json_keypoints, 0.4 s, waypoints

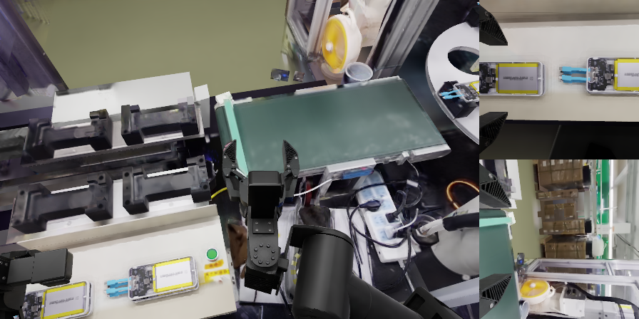R 487 77 361, 98 13 -14, 14 -99 0, 91. L 168 445 219, 2 -1 -100, -94 -34 -2, 91. Camera 139 70 853, 52 8 -85, 15 -99 0
{"right": {"points": [369.6, 61.2, 377.3, 479.9, 132.1, 360.9, 494.9, 22.4, 360.9]}, "left": {"points": [165.3, 447.0, 338.7, 116.0, 426.5, 217.7, 220.6, 464.3, 219.8]}}

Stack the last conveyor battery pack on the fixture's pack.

{"done": true}
